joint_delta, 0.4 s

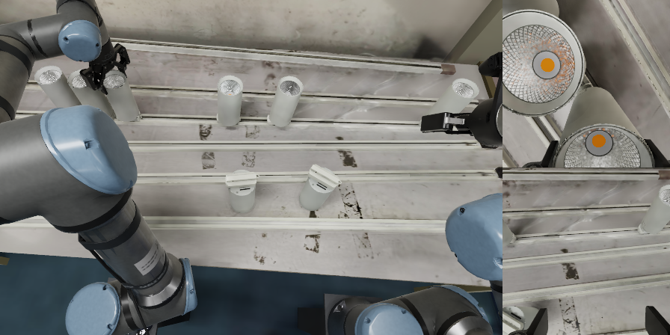R joints -73 -53 -112 -78 81 16, 370 -374 413, 47 -3 -88, -2 -100 2, 88. L joints -68 -109 -88 -73 95 -38, 613 435 185, -2 8 -100, 86 -50 -6, 76. Camera 35 -9 892, 42 2 -91, 7 -100 2

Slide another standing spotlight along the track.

R500500500500500500501 L490503499497500490460
